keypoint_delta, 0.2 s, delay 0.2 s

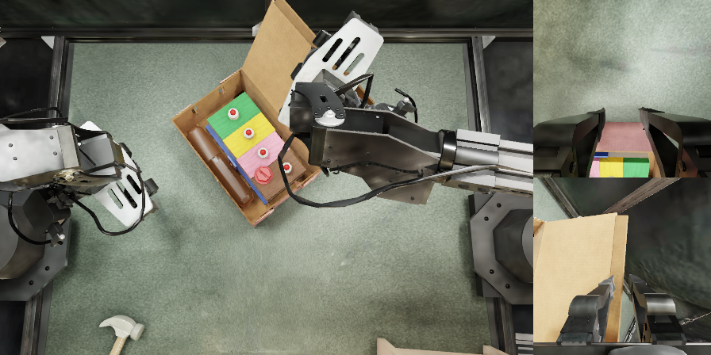R 72 465 268, 10 62 78, 51 -70 49, 16. L -198 576 95, 1 100 0, -63 1 78, 33. Camera 712, 0 98 18, 100 0 0

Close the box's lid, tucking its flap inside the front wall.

R547474548472530460479553461 L500500500497500503502500496
